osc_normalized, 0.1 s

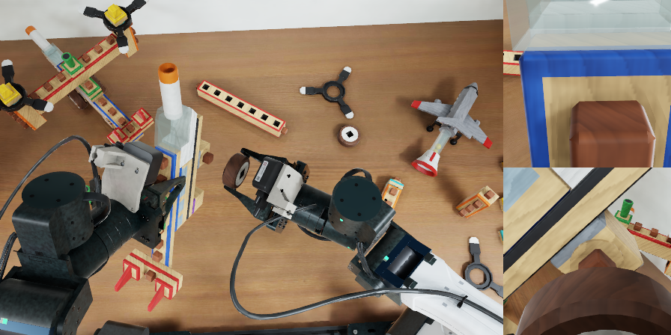R 247 38 316, 51 85 -11, 85 -48 23, 51. L 232 140 343, 71 -49 -51, -51 -85 10, 32. Camera 30 27 893, 36 -1 -93, -5 -100 -1

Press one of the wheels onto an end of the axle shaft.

[0.006, 0.015, -0.005, 0.000, 0.000, 0.000, 0.79, 0.000, 0.000, 0.000, 0.000, 0.000, 0.000, 1.00]
